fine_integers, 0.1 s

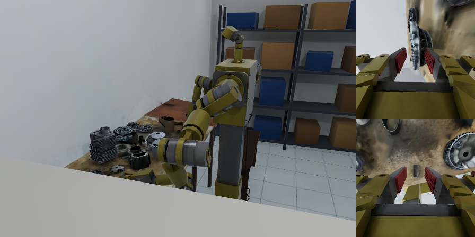R 292 -112 101, 14 1 -99, -26 -96 -5, 39. L 413 543 67, 94 4 -34, -34 -1 -94, 39. Camera -236 1391 773, 36 -87 -34, -93 -38 0
29225,-11164,10145,-30748,4124,-2199,3852,41313,54271,6722,-14839,14182,-9977,3909

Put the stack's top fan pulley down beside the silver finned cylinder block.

29237,-11173,10147,-30747,4133,-2197,3966,41306,54261,6708,-14843,14182,-9978,3691
